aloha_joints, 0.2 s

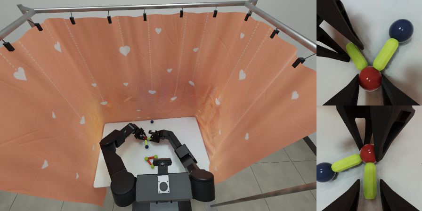R joints -34 2 32 -63 -25 51 53, 462 83 30, 10 69 -71, 98 -19 -4, 31. L joints 64 -29 -87 61 -34 -49 53, 476 141 27, -22 -60 -77, -65 68 -34, 33. Camera -117 26 1252, 63 -2 -78, -3 -100 -1
[1.121, -0.506, -1.527, 1.062, -0.593, -0.849, 0.931, 0.33, -0.592, 0.033, 0.554, -1.108, -0.444, 0.895, 0.917, 0.31]

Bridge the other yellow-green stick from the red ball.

[1.121, -0.506, -1.527, 1.062, -0.593, -0.849, 0.931, 0.26, -0.575, 0.058, 0.522, -1.204, -0.529, 0.867, 1.021, 0.34]
